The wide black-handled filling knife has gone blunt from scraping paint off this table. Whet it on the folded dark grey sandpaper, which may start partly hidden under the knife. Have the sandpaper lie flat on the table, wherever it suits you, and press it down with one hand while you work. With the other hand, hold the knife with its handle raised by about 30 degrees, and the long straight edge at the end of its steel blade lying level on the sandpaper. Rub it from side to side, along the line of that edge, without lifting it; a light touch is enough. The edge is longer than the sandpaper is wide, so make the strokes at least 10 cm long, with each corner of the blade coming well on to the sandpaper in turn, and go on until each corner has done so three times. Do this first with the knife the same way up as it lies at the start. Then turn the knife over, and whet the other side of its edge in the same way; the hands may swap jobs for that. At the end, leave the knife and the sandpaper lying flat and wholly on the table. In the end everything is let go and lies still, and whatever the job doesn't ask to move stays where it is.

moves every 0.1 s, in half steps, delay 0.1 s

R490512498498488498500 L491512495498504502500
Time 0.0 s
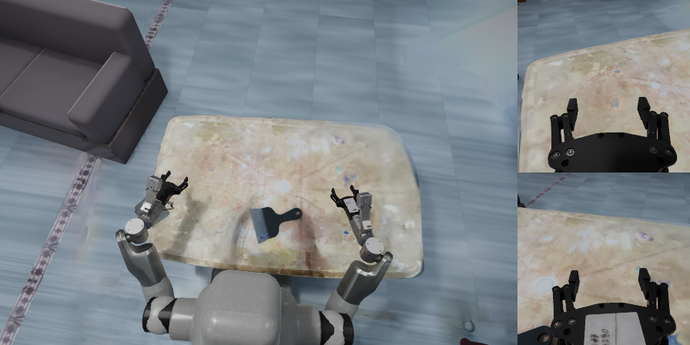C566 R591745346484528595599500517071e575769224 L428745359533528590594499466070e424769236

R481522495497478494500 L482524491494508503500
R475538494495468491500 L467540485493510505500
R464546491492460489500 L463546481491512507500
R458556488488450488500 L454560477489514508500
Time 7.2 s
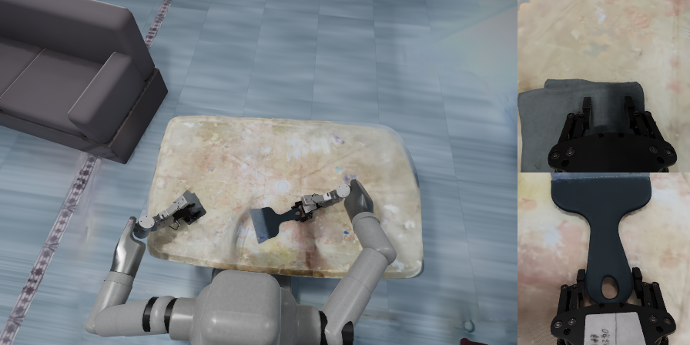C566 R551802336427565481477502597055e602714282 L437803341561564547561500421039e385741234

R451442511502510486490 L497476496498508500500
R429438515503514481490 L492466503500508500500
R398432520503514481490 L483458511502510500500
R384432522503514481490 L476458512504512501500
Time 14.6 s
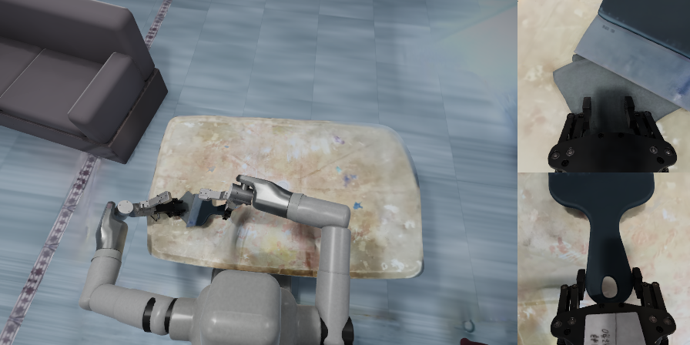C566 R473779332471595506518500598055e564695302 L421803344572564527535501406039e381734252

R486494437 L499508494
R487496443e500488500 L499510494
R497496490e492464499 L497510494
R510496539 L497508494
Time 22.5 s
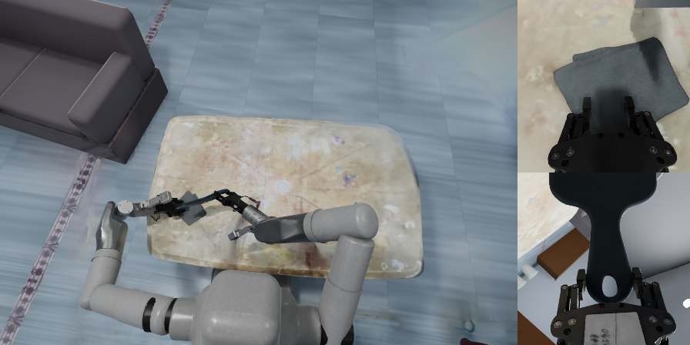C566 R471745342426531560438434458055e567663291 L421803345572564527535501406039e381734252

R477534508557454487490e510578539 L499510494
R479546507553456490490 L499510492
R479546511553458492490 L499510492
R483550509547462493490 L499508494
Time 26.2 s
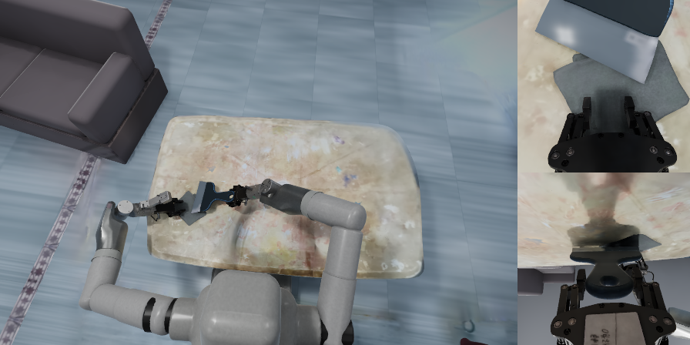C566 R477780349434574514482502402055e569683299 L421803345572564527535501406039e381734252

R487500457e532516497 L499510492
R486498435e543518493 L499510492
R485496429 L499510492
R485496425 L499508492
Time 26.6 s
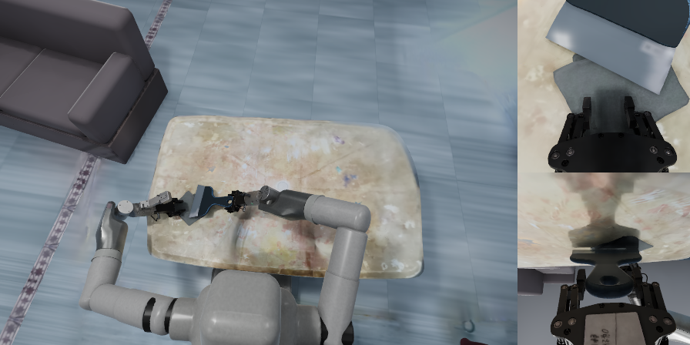C566 R475781339435574514481502402055e574684298 L421803345572564527535501406039e381734252

R485496427 L499508494
R487496427e519506495 L499510494
R487498427e520510497 L499510492
R486498433 L499510492
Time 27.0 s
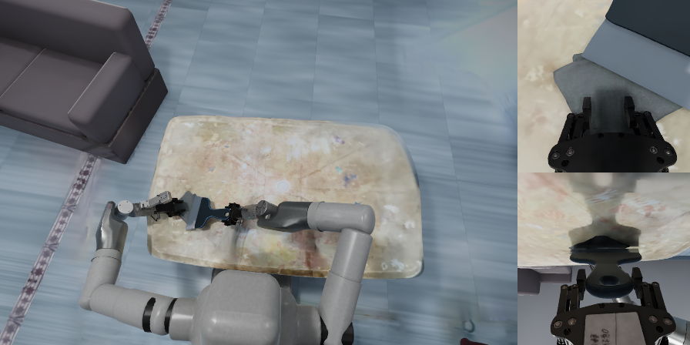C566 R473780325435574515481503402055e577684297 L421803345572564527535501406039e381734252

R488498437 L499510492
R498498486 L499510492
R505498530498500498500 L499508494
R511500561 L499510494
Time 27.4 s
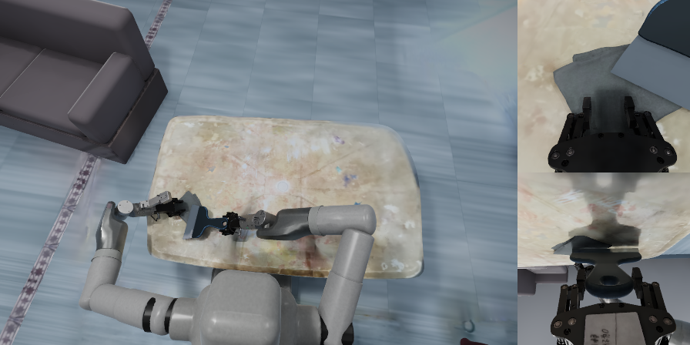C566 R472780322435575513482501402055e578685297 L421803345572564527535501406039e381734252

R510500565e498512502 L499510492
R513502569e499516504 L499510492
R511500569 L499510492
R511500569 L499508492
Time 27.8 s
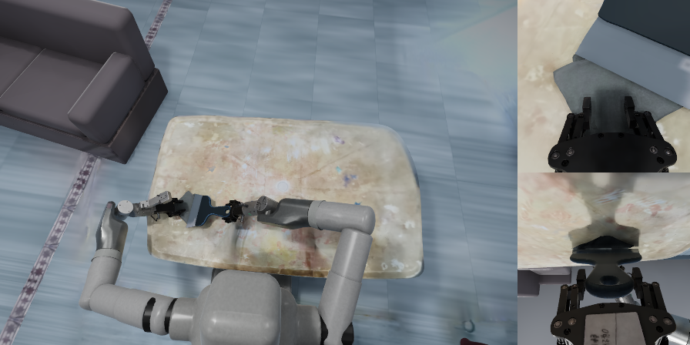C566 R474780333435575513482501402055e577686298 L421803345572564527535501406039e381734252

R508500568 L499508492
R509500561 L499510492
R508500555 L499510494
R499502508 L499510494
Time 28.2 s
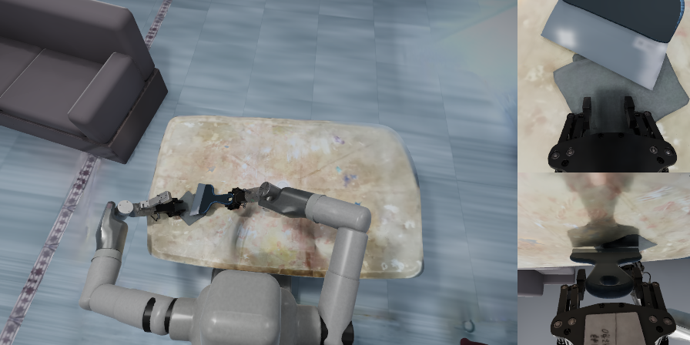C566 R476780347435575513481501402055e575688299 L421803345572564527535501406039e381734252

R493502467 L499510492
R488500435 L499508492
R487498431 L499510492
R487498427e523502492 L499510492
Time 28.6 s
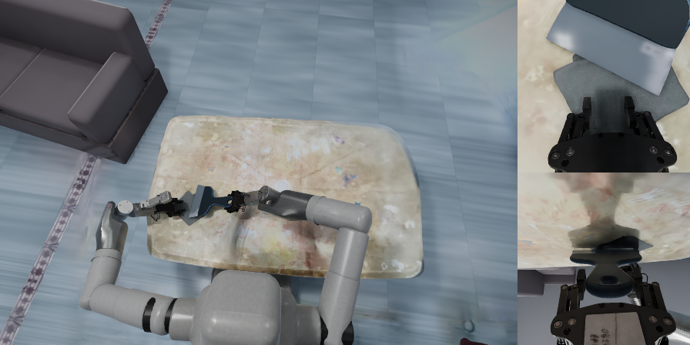C566 R475781339435575514481502402055e576688298 L421803345572564527535501406039e381734252

R487496427e521504493 L499510494
R485498425 L499510494
R485498425 L499510492
R488498433 L499510492
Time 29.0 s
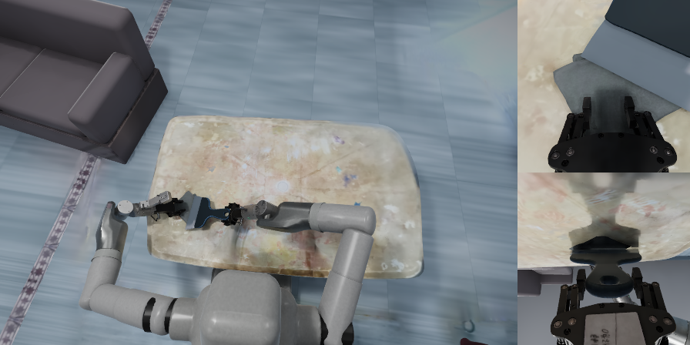C566 R473781327435575514481502402055e579688297 L421803345572564527535501406039e381734252

R491498441 L499508492
R498496486 L499508492
R505496530 L499510492
R509498561 L499510494
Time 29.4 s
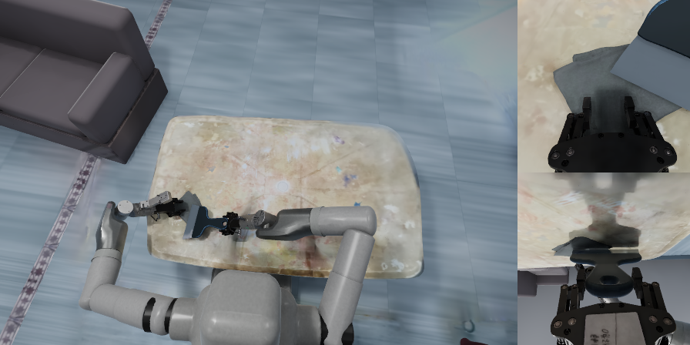C566 R472780321435575513482501402055e579688297 L421803345572564527535501406039e381734252

R512500567 L499510494
R511500569 L499510492
R511500569 L499510492
R511500569 L499510494
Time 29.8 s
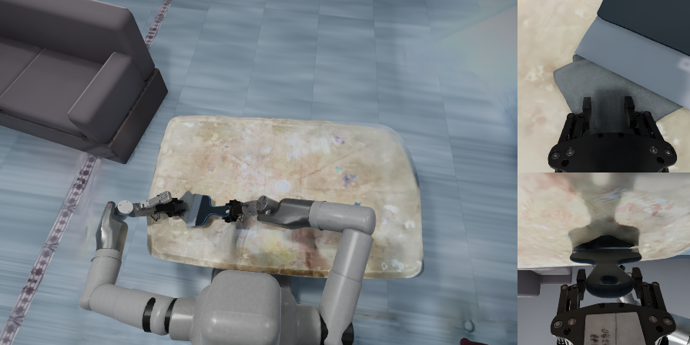C566 R474780333435575513482501402055e578688298 L421803345572564527535501406039e381734252

R510502567 L499508492
R509502561e487518506 L499510492
R508502553e487518506 L499510492
R499500508 L499510492
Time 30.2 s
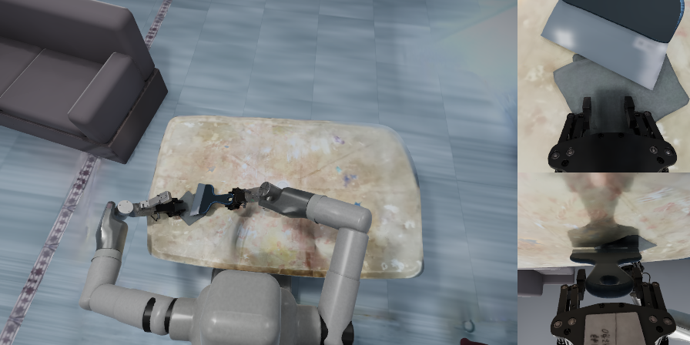C566 R477780348435575513481501402055e576690299 L421803345572564527535501406039e381734252

R491500467 L499510494
R486498435 L499510494
R487498429 L499510492
R487496427 L499508492
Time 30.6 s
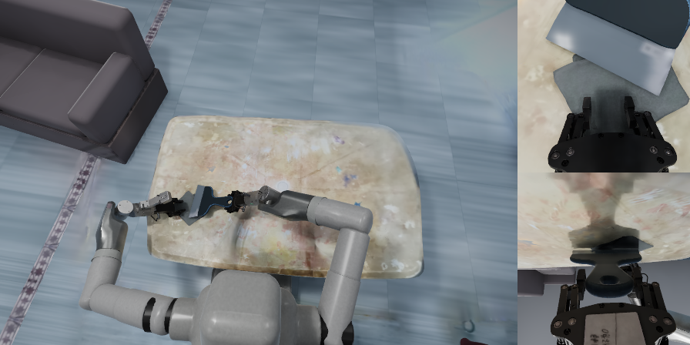C566 R475781341435575514481502402055e577690298 L421803345572564527535501406039e381734252

R487496427 L499508492
R487496427 L499510492
R485496427 L499510494
R488496435 L499510494
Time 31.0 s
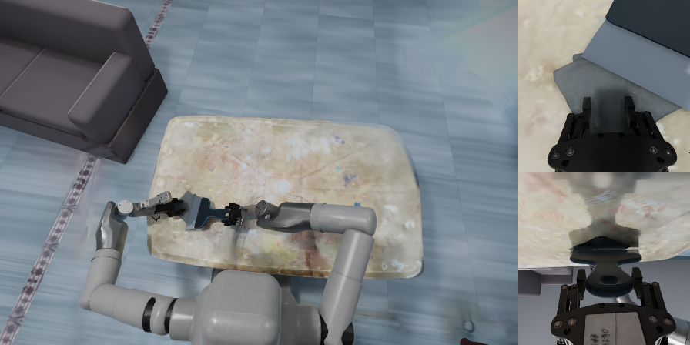C566 R473781327435575514481502402055e580690297 L421803345572564527535501406039e381734252

R489496441e510510498 L499510492
R498498488e508510499 L499510492
R502498528 L499508494
R509498561 L499508492
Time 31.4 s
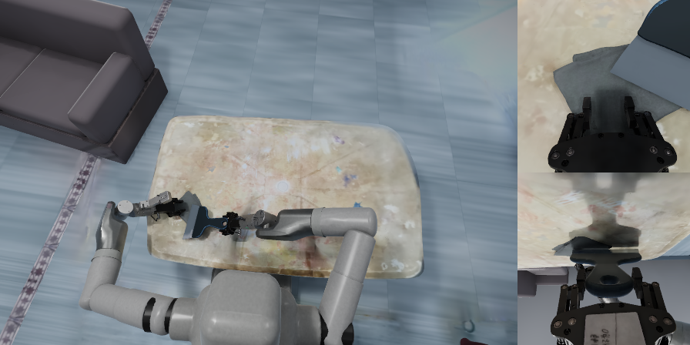C566 R472780320435575513482501402055e581691297 L421803345572564527535501406039e381734252

R510498567 L499510492
R510500567 L499510492
R511500569 L499510492
R510502567 L499510494
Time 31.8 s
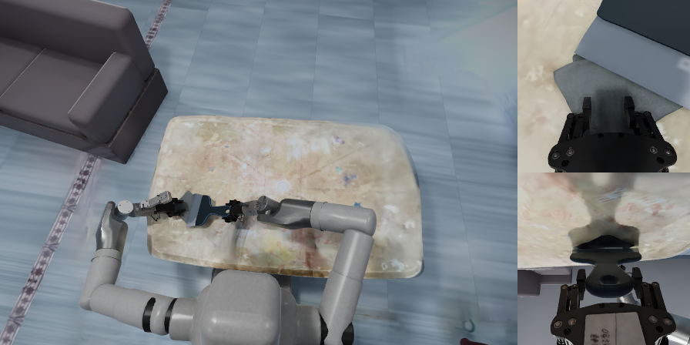C566 R474780335435575513482501402055e579691298 L421803345572564527535501406039e381734252

R510502567 L499508494
R509502561 L499510492
R508502555 L499510492
R501502508 L499510492
